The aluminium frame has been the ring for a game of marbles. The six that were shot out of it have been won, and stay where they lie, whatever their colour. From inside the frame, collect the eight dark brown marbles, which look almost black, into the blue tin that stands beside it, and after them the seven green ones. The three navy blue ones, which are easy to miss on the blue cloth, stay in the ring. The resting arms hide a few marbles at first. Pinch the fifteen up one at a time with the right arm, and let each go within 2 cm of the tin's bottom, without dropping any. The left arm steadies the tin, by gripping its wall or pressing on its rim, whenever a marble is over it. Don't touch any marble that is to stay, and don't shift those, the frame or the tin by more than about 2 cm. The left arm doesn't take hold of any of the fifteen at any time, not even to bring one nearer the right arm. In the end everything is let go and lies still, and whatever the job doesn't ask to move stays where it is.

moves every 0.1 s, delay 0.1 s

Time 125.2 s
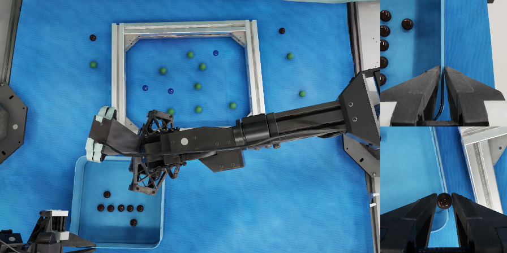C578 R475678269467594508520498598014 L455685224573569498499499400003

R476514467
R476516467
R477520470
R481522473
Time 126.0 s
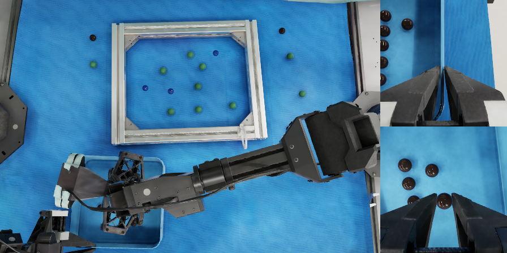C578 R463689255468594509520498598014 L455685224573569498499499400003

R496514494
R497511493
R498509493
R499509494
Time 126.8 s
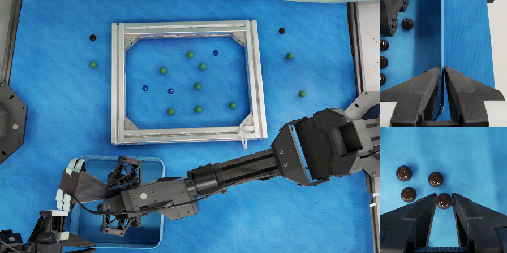C578 R462695254468594509520498598014 L455685224573569498499499400003

R502505496
R502504496
R502503496
R502503497
R502504496
R502503498
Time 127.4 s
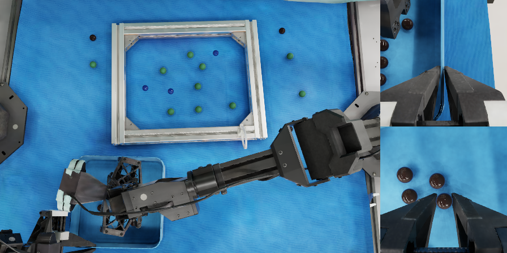C578 R462696254467594509519497598014 L455685224573569498499499400003

R501502498
R501502500
R501502502
R501501501
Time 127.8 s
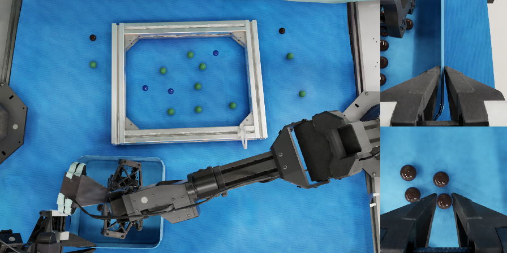C578 R462696253467594509519497598014 L455685224573569498499499400003

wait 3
R500500501500500501514
R500500500500500501509
R499497501500500501505
R498494500
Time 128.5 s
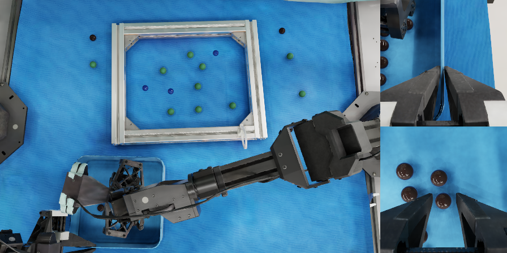C578 R463698253468594509519497598022 L455685224573569498499499400003

R499495499
R499495500
R500484501
R500472502
R503462508
R505458512
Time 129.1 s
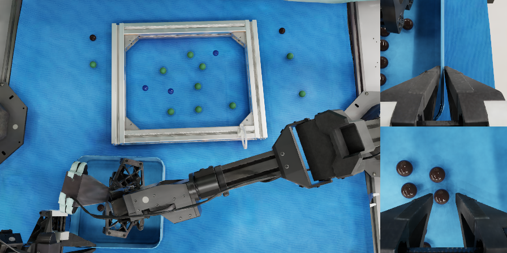C578 R464693254468594510519496598022 L455685224573569498499499400003

R510462520499500500500
R514468529499500498500
R517476534499499498500
R518481536499499497500
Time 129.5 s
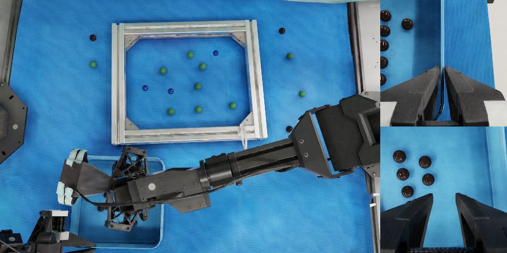C578 R469681262470595508516497599022 L455685224573569498499499400003

R519486536499499497507
R520490535499499497507
R521493535499499497500
R521495536499499496500
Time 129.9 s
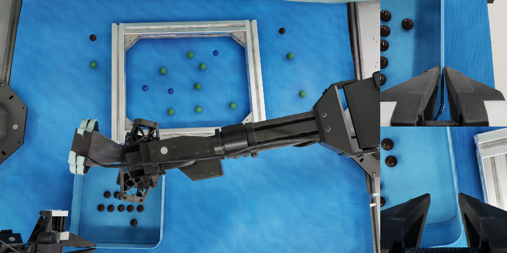C578 R475678272473596507515497599028 L455685224573569498499499400003

R521499535499499496500
R521501536499499496500
R521505535498499496500
R521508535498499496500
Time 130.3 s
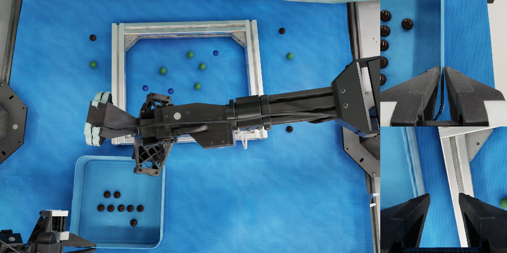C578 R484678285478597505512497599028 L455685224573569498499499400003

R520512533499500497500
R519514531499500497500
R513511520
R511511516
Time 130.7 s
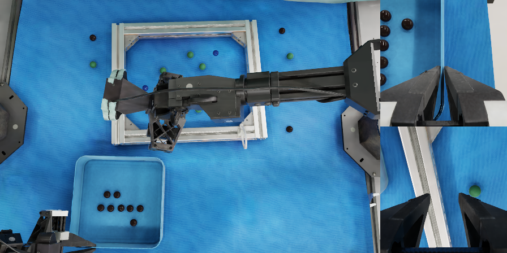C578 R489682294481598504512498599028 L455685224573569498499499400003

R509512514
R509513514
R508511514500500499500
R506507510
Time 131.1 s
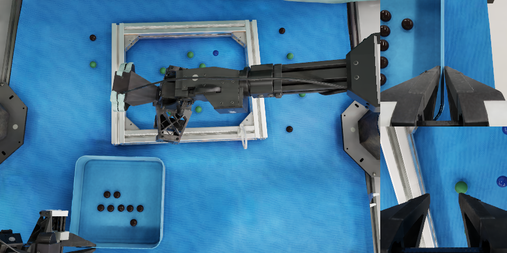C578 R492685298481598504511498599028 L455685224573569498499499400003

R505507507
R504507507
R504508507
R505508508
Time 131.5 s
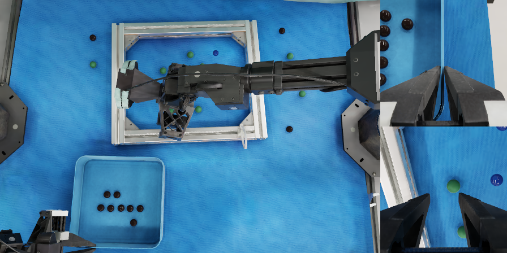C578 R493687300482598505511497599028 L455685224573569498499499400003

R505509507
R505509507
R503506505
R503504503
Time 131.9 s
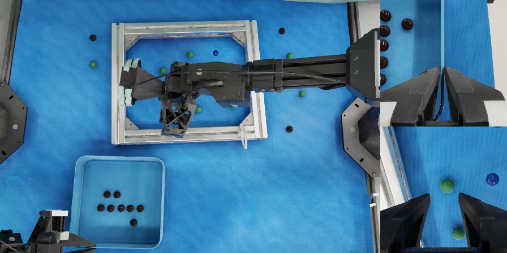C578 R494689301482598505511497599028 L455685224573569498499499400003

R502504503
R502503502
R502503502
R502503502
R501503502
R501502501
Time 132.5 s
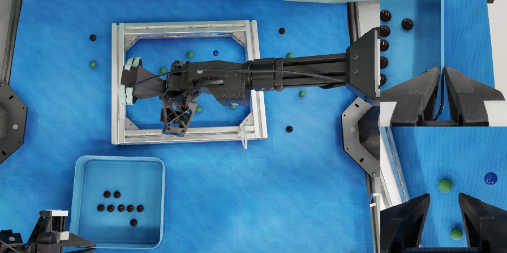C578 R494689302482598504511498599028 L455685224573569498499499400003

R501502501
R501502500
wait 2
R499508499
R498513499
R498514499
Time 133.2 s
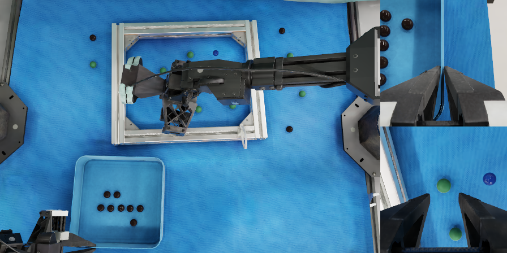C578 R494690302481598504511498599028 L455685224573569498499499400003

R499516499
R500516499499500498500
R499516499
R499514500
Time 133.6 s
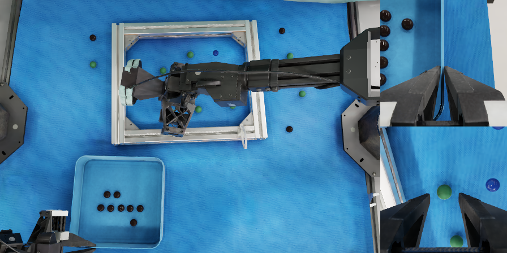C578 R493694301482598504511498599028 L455685224573569498499499400003

R498513501
R498513501
R497512501
R498509500
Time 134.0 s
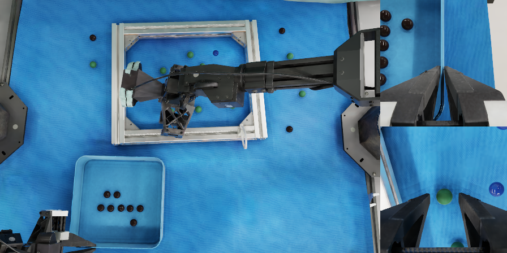C578 R493696302482598503511499599028 L455685224573569498499499400003

R499507501
R498505500
R499505500
R499505501
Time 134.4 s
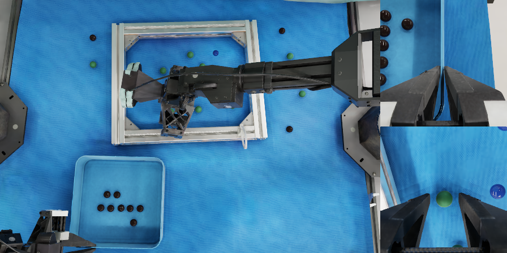C578 R493697302483598503511499599028 L455685224573569498499499400003

R498502500
R498501500
R498500500
hold
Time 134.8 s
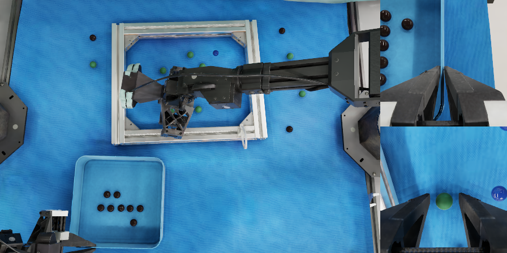C578 R493698302483598503511499599028 L455685224573569498499499400003

hold
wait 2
R500499500500500500479
R500499500500500500479
R500500500500500500489
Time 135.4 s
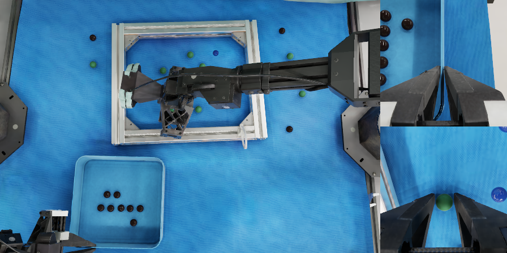C578 R493698302483598503511499599014 L455685224573569498499499400003

R500500500500500500494
R500500500500500500494
R500500500500500500494
R500492500
R500485500
R498473498
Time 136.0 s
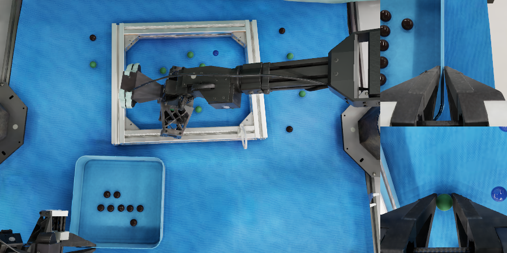C578 R494697302485599503511499599014 L455685224573569498499499400003

R496461496
R492452489
R490451483
R492464484
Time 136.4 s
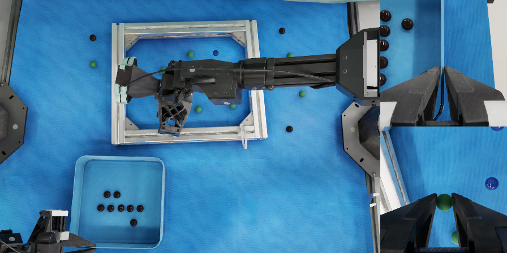C578 R492686300485599503512499599014 L455685224573569498499499400003

R495479488
R498487495
R498489498
R498488499
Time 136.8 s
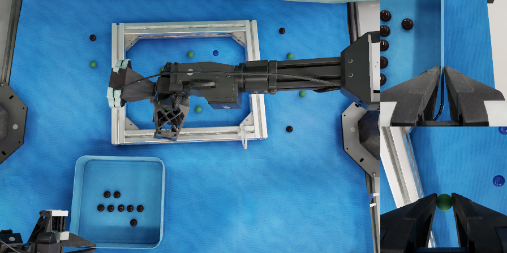C578 R491684298485599503511499599014 L455685224573569498499499400003

R498489499
R498491498
R499494498
R500497498
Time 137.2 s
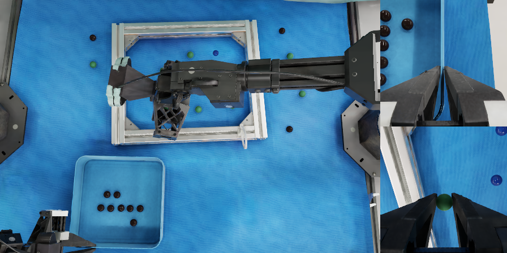C578 R491682298483599503511499599014 L455685224573569498499499400003

R500499498
hold
hold
hold
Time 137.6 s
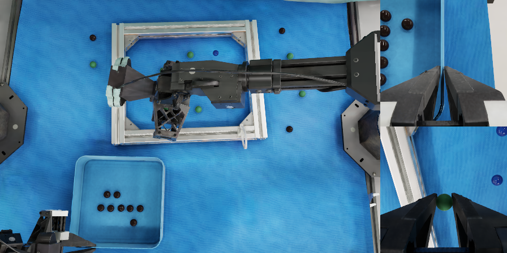C578 R490681297483598503511499599014 L455685224573569498499499400003

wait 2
R496497491
R491492482
R486490471500500501490
R484493465
R484501464501501500490
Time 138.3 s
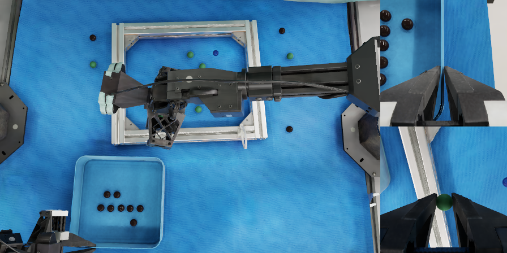C578 R486676290480598503512499599014 L455685224573569498499499400003

R484506466
R484510467501501499490
R483511468501501500490
R483513468501502500490
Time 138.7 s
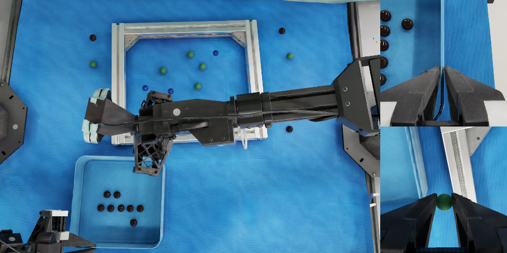C578 R479675276478597505515499599014 L455685224573569498499499400003

R483513467501502500490
R484516467501501500490
R484518468501501500490
R484521469
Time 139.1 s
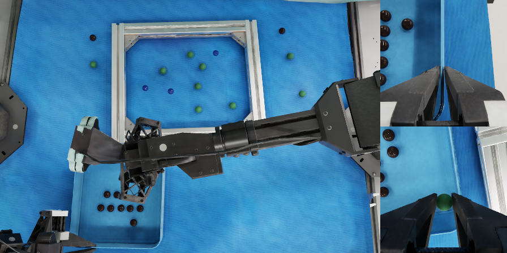C578 R474677266476597506517499598014 L455685224573569498499499400003

R485523470501501500490
R487528473
R489530478
R493526486
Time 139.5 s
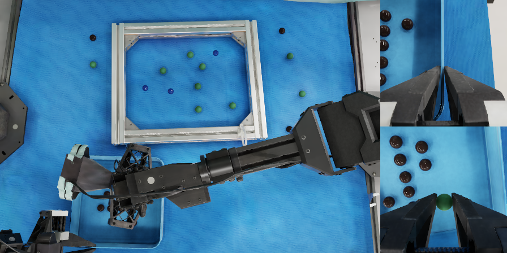C578 R469685255476597506518499598014 L455685224573569498499499400003

R495525493
R497523497
R498524499
R498521498
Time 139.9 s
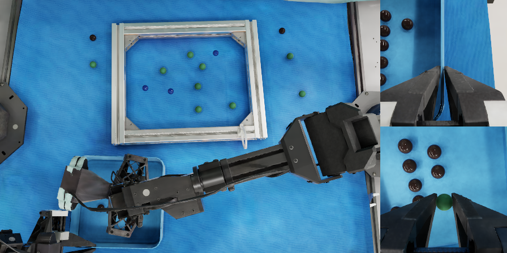C578 R468690254476597506519498598014 L455685224573569498499499400003

R499519497
R500518498
R500516499
R501518501
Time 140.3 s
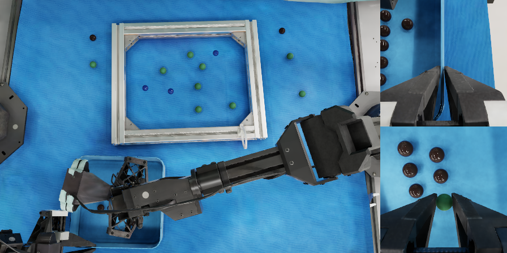C578 R467692253475597506519499598014 L455685224573569498499499400003

R501518500
R502517502
R503515501
R503514501
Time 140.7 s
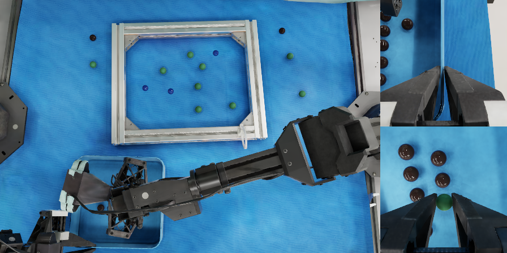C578 R467694253475597506519499598014 L455685224573569498499499400003

R504513501
R503513502
R503512501
R503510502
R502506501
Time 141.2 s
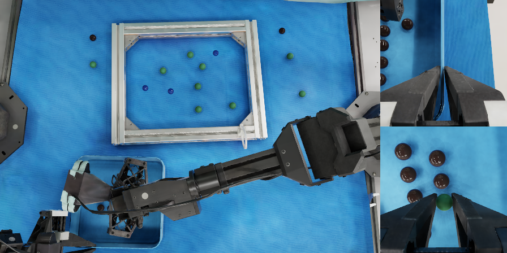C578 R467696253476597506518498598014 L455685224573569498499499400003

R502504501
R501502501
hold
hold
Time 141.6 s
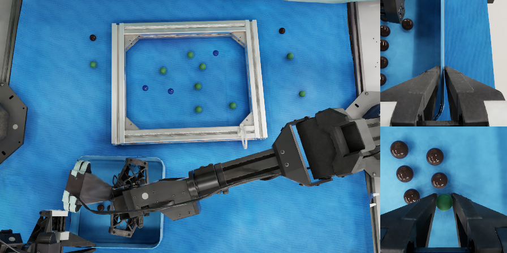C578 R468697253477597507518498598014 L455685224573569498499499400003

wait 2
R500499500500500500514
R500499500500500500509
R500499499500500500505
hold
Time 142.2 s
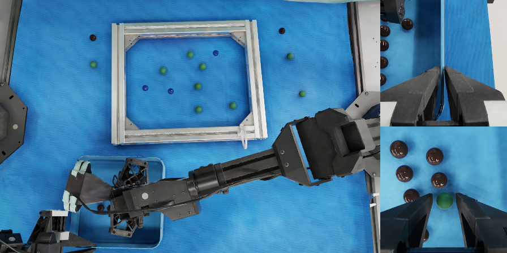C578 R468697253477597507518497598022 L455685224573569498499499400003

hold
hold
R500487501
R500475501
R503464505
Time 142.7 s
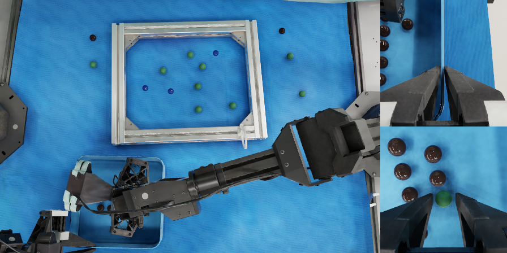C578 R469697253479597508519496598022 L455685224573569498499499400003

R504454509
R509451516499500503500
R515458524
R519468532499500501500
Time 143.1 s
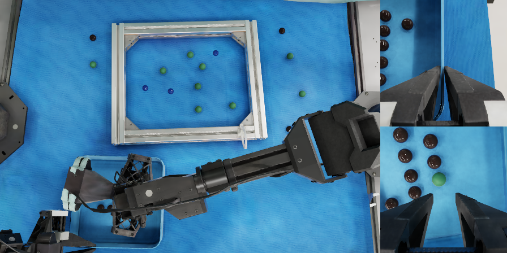C578 R474684257479597507517497598022 L455685224573569498499499400003

R521474536
R523478536499500501507
R524483534500500500507
R525487534
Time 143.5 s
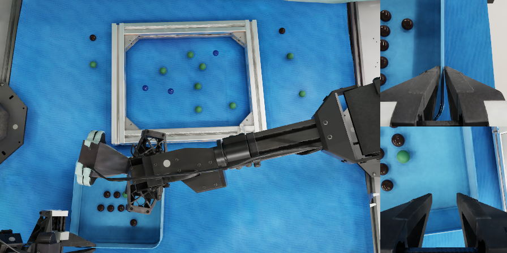C578 R481680267480598507517497599028 L455685224573569498499499400003

R525490534499500500500
R525493534
R525496535499500500500
R525498534
